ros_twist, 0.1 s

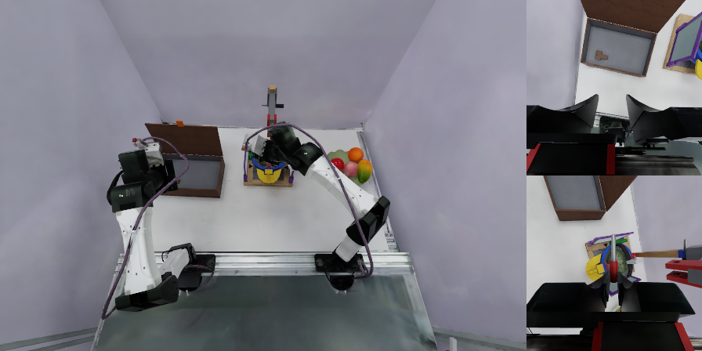R 355 1 289, 52 57 -64, 85 -26 47, 16. L 229 355 295, 69 11 -72, 16 -99 0, 59. Camera -132 25 973, 50 -2 -87, -1 -100 2

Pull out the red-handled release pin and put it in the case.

right_twist: {linear: {x: -0.008, y: 0.128, z: -0.034}, angular: {x: 0.20, y: 0.13, z: -0.04}}
right_gripper: {position: 0.000}
left_twist: {linear: {x: 0.000, y: 0.000, z: 0.000}, angular: {x: 0.00, y: 0.00, z: 0.00}}
left_gripper: {position: 0.060}
